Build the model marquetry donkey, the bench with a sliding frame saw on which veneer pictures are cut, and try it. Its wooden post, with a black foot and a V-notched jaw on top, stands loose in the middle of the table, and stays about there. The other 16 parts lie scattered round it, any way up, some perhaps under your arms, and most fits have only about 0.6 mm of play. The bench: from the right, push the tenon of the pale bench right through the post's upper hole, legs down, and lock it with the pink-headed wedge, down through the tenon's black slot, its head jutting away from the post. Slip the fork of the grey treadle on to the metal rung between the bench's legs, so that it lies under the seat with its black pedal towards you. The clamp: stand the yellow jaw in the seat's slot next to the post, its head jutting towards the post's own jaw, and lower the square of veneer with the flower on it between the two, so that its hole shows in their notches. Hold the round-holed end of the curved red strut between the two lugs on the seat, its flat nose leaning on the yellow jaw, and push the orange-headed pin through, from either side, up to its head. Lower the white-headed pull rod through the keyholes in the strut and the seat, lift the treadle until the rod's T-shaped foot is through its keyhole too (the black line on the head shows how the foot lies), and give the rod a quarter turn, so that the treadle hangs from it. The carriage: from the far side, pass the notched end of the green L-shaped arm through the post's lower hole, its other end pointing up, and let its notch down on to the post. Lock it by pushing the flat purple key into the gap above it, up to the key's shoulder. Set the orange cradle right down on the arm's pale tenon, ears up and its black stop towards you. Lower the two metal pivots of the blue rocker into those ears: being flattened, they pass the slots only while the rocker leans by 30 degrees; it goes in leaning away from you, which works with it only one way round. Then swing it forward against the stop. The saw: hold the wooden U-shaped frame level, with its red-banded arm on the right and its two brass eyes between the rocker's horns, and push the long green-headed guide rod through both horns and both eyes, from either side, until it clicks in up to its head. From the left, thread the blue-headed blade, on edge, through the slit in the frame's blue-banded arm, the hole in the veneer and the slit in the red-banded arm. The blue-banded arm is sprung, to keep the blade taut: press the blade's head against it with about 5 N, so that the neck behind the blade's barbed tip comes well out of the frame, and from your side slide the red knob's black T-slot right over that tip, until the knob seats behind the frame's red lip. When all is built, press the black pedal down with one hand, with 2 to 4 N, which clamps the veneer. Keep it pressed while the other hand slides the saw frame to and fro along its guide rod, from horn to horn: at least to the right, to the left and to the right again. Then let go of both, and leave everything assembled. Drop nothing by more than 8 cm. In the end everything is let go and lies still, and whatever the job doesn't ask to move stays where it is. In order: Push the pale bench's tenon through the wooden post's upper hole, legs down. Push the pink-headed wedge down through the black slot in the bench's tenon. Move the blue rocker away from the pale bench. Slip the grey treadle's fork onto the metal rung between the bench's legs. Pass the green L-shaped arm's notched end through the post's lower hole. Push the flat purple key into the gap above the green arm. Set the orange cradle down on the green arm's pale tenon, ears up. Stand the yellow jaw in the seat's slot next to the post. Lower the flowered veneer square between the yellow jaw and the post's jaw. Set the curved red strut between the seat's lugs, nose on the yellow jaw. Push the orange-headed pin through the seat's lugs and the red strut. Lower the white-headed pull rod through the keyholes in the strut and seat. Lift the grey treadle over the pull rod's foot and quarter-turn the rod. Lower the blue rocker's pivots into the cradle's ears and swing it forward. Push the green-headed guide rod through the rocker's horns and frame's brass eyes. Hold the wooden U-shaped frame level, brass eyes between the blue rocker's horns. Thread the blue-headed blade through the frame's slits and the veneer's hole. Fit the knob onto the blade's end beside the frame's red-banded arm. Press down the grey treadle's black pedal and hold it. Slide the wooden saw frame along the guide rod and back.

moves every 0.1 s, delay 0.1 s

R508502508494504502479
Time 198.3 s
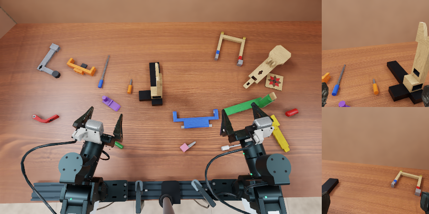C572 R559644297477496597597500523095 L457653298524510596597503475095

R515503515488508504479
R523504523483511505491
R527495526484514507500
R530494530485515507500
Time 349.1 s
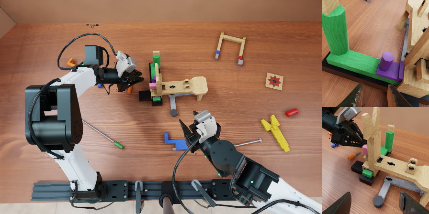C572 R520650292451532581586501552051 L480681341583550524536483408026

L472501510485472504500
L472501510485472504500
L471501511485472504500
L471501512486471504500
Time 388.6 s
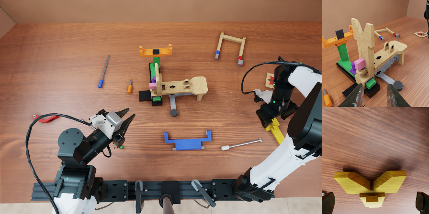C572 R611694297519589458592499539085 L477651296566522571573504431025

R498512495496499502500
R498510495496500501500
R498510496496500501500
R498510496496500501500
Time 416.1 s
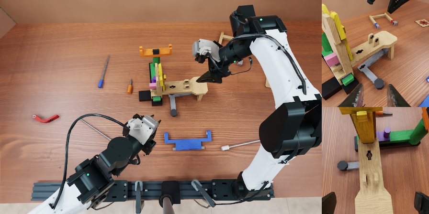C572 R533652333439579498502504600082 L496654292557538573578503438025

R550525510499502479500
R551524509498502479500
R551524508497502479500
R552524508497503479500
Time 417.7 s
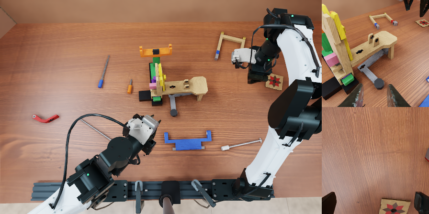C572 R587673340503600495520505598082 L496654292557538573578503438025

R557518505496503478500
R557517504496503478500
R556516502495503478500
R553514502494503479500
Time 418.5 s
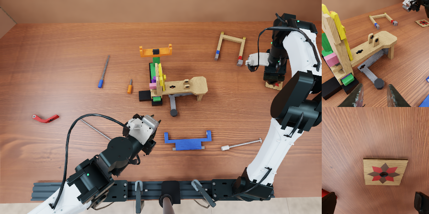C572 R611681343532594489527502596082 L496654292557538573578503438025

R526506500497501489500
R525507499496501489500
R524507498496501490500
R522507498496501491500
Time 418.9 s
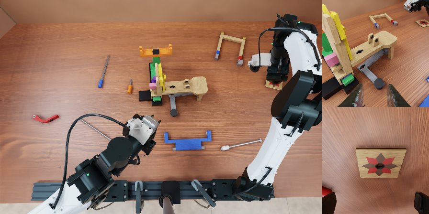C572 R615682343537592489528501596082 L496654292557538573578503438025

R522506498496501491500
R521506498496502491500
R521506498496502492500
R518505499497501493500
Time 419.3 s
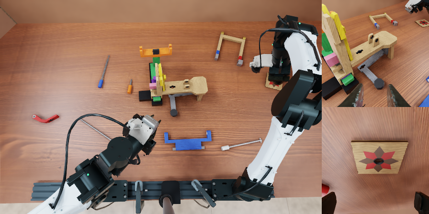C572 R618683343541590487529500596082 L496654292557538573578503438025

R515504498497501494500
R513504498497501494500
R512504498497500495500
R512504498497500495500
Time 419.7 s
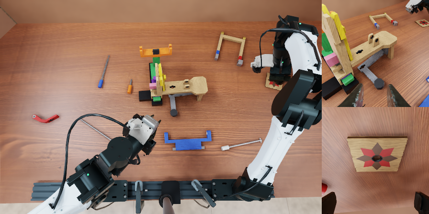C572 R619683343542590487529500596082 L496654292557538573578503438025

R511505498497500495500
R509504498497501496500
R506502499498500497500
R503500499
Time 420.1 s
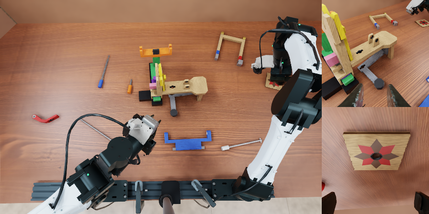C572 R622685343545588485529501596082 L496654292557538573578503438025

hold
hold
hold
hold
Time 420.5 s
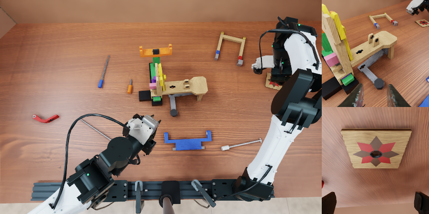C572 R622684343546587485529501596082 L496654292557538573578503438025

R502507499500500501512
R505513498500501501512
R507520496499501501505
R507525492
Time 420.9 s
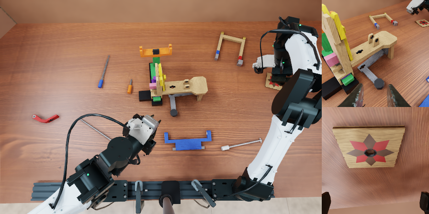C572 R625685344547587487530498595093 L496654292557538573578503438025

R503523492496500502500
R501522492496499502500
R501520494497499501500
R500520493497499501500
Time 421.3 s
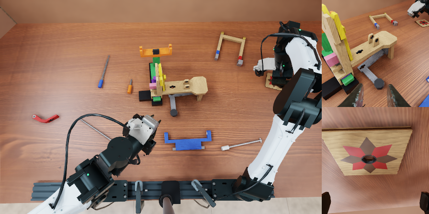C572 R626690344547587487530498595093 L496654292557538573578503438025

R501519493497500502500
R501518492497500502500
R500515493497500502500
R499516493497500502500
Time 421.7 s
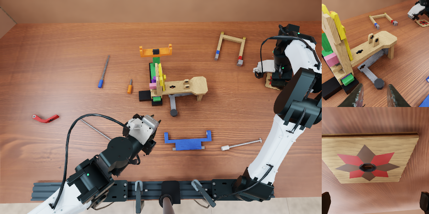C572 R628693343547587487530498595093 L496654292557538573578503438025

R499517494497500502500
R499517494497500502500
R498515493497500502500
R497513494497499502500
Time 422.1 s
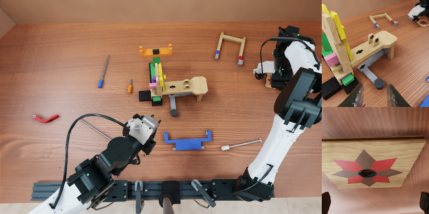C572 R629695343547587486530499595093 L496654292557538573578503438025

R497510494497499502500
R497509495
R496510495
R497509495
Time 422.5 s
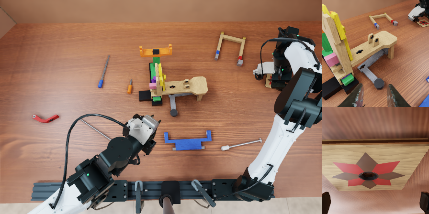C572 R629695343547587486529499596093 L496654292557538573578503438025

R497509495
R497506497
R498503499
hold
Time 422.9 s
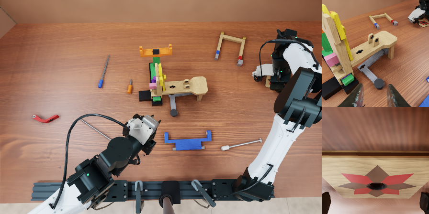C572 R628697341546587484529502596093 L496654292557538573578503438025

hold
hold
R499500501501500500465
R499500501501500500465
R499499500500500500484
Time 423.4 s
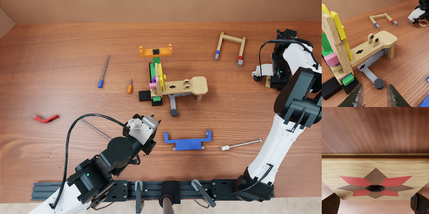C572 R628698341546587485529501596069 L496654292557538573578503438025

R499499500500500500490
R499499500500500500490
R499499500500500500490
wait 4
R499488500
R499477500
R487463502502499504490
R476450508505498508490
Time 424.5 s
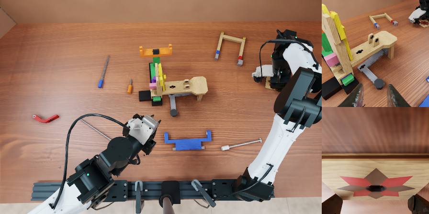C572 R626697338543588479529508595069 L496654292557538573578503438025

R468446514510498511490
R461447520514497511490
R458454518514498512490
R456461513511498514490
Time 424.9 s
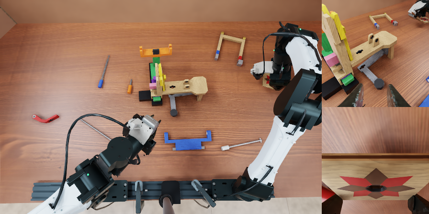C572 R615686338532593482525509596069 L496654292557538573578503438025

R456465509509498515490
R457465509510498515490
R455463510511499515490
R454462509511499515490
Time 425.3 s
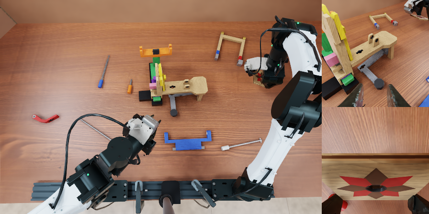C572 R604682338519597484522512597069 L496654292557538573578503438025

R453464507510499515490
R453466506509499515490
R452467505509499516490
R453468504509499516490
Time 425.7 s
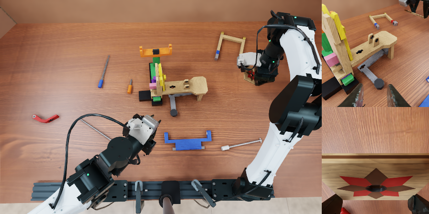C572 R589675338502599488518511598069 L496654292557538573578503438025

R452467503508499516490
R451468500507498517490
R452469501507498517490
R452469500507499517490
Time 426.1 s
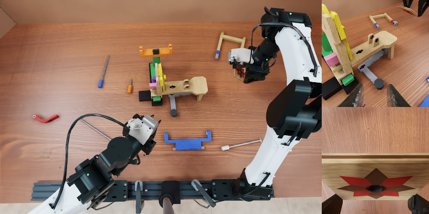C572 R575669338487599492514510599069 L496654292557538573578503438025

R452467499506499517490
R452467497506499517490
R452467498506499518490
R451466497506499518490
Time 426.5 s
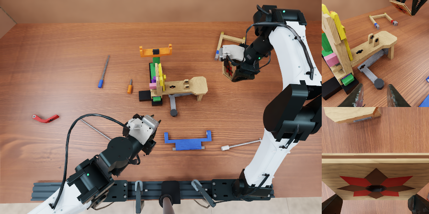C572 R562664337472596494510509599069 L496654292557538573578503438025

R452466496506499518490
R451466495505499518490
R451465495505499518490
R452466496505499518490
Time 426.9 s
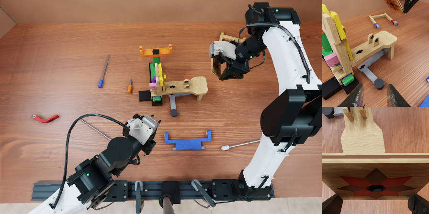C572 R549658336458591495507509599069 L496654292557538573578503438025

R452465495505499518490
R452464496505499519490
R453464496505499519490
R452464495505499519490
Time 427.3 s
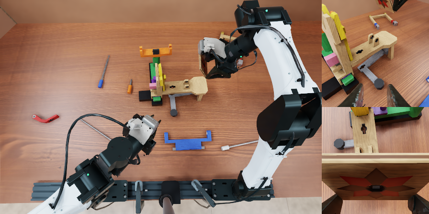C572 R535652335445583496503507600069 L496654292557538573578503438025

R452463494505499520490
R453463492504499519490
R453462491503498520490
R453462490502498520490
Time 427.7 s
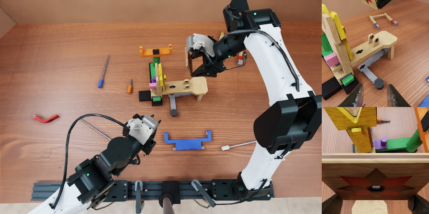C572 R522647334432573497500504600069 L496654292557538573578503438025

R455463489502498520490
R456464485501497519490
R460465483500496518490
R465467483499496516490
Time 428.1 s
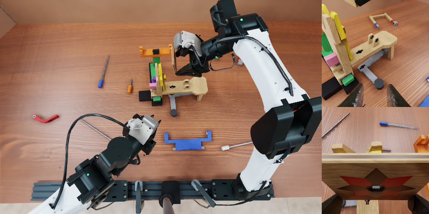C572 R509642333421562496497502600069 L496654292557538573578503438025

R472470486499496514490
R479478487499497512490
R484484489500498510490
R487488489500498508490
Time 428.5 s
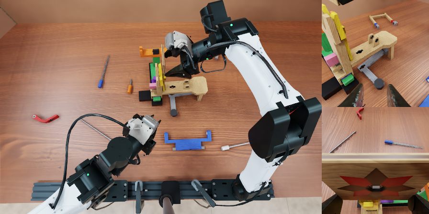C572 R502640331416554493494503600069 L496654292557538573578503438025

R489487490501498507490
R491484491502498506490
R492485492502498506490
R492488492501498505490
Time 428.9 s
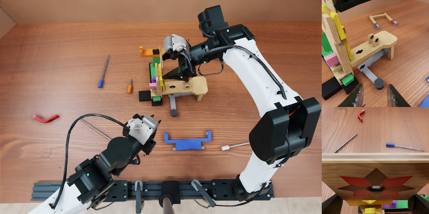C572 R501642330415552493494503600069 L496654292557538573578503438025

R492492492501498505490
R492494492501498504490
R493494492500497503490
R493494492499497503490
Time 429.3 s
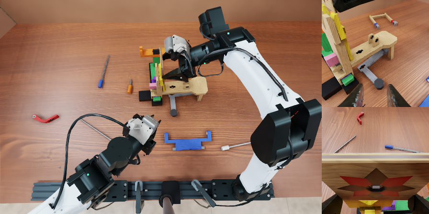C572 R501642330414550494494501600069 L496654292557538573578503438025

R493494492500497503490
R493494492499497503490
R493494492499497503490
R493494492499497503490
R494494493500498502490
R498494498
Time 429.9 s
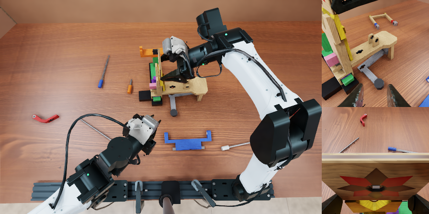C572 R499641328413549491491503600069 L496654292557538573578503438025

R501494501
R502494502
R502494502
R502494502
R501494501
R501495501
R500497501
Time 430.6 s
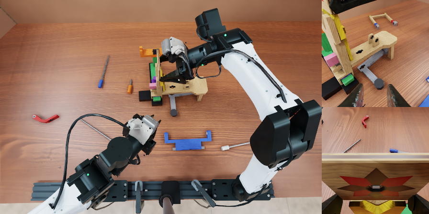C572 R499640327413548492491502600069 L496654292557538573578503438025

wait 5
R500501501
R500502501
R500502501
R500502501
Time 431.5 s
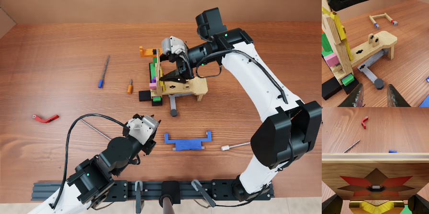C572 R498640327413548492492501600069 L496654292557538573578503438025

R499504501
R499506501
R499506500
R500507499
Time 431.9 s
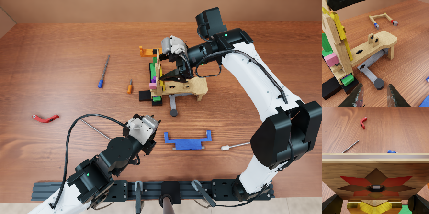C572 R498639328412548493492500600069 L496654292557538573578503438025

R501508499
R502508499
R502508499
R503508499
R502508499
R501508499
R501508499
R500508498
R499509498
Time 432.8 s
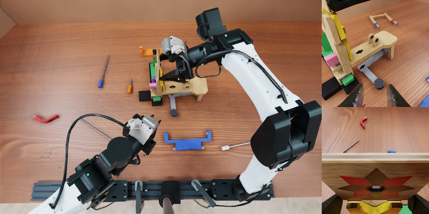C572 R498640328413548493492501600069 L496654292557538573578503438025

R499507499
R500505500
R500504500
R500505500
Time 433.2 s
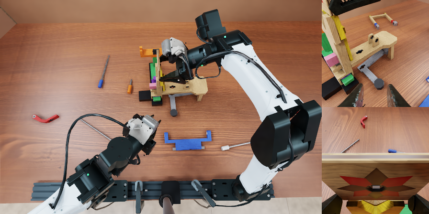C572 R498641328413548492492501600069 L496654292557538573578503438025

R501505500
R502505501
R502505501
R501505501
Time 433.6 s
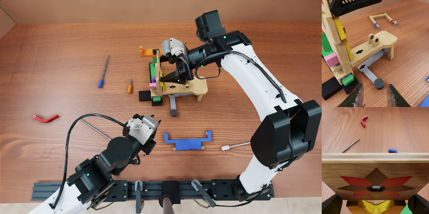C572 R498642328413548492492501600069 L496654292557538573578503438025

R502506500
R502507501
R503507501
R503507501
R503508501
R503507502
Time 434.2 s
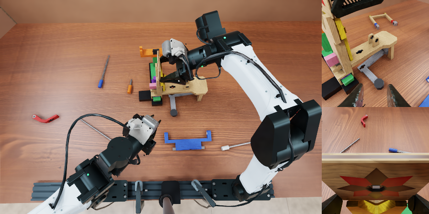C572 R499643327413548492492501600069 L496654292557538573578503438025

R502506502
R502505502
R502505502
R502505502
R502505502
